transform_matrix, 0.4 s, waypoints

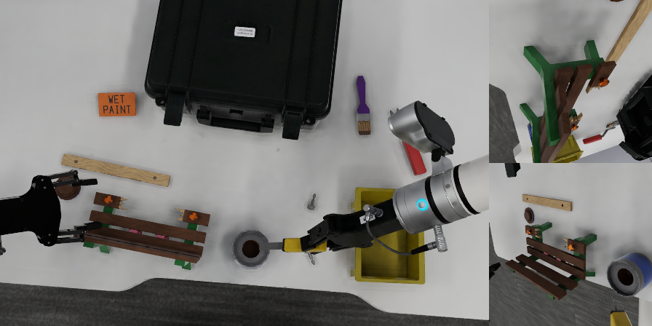R 252 -79 157, -29 71 -65, -3 -68 -73, 16. L 273 227 156, 30 -83 -47, 94 17 30, 54. Camera 156 3 975, 23 2 -97, 10 -99 0
right matrix: 0.957 -0.030 -0.288 0.252 0.192 -0.681 0.707 -0.079 -0.217 -0.732 -0.646 0.157; gripper: 0.016
left matrix: 0.165 0.938 0.304 0.273 0.531 0.175 -0.829 0.227 -0.831 0.298 -0.469 0.156; gripper: 0.054

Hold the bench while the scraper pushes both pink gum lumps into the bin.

right matrix: 0.957 -0.031 -0.288 0.252 0.191 -0.681 0.707 -0.079 -0.218 -0.732 -0.646 0.157; gripper: 0.000
left matrix: 0.224 0.973 0.055 0.226 0.596 -0.092 -0.798 0.258 -0.771 0.211 -0.601 0.154; gripper: 0.055
